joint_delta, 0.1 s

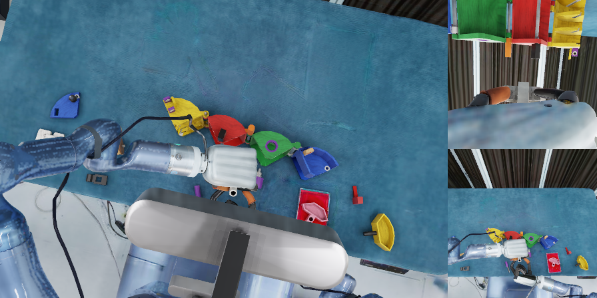R joints 24 -91 18 -99 -142 45 -97, 296 -8 212, 97 19 -13, -20 98 -4, 32, tips 2 99 114, -8 127 135, -13 79 74, -29 85 66, -47 88 59. L joints -84 -58 3 -100 111 41 -29, 297 -7 231, -36 -7 -93, 18 -98 1, 14, tips -3 104 108, 14 121 132, 23 76 92, 36 81 76, 55 87 71. Camera 216 -5 1103, 18 4 -98, 23 -97 0

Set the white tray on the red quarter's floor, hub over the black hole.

R512499507507507497509498t500500500i500500500l500500500 L500500500500500500500486t500500500i500499500
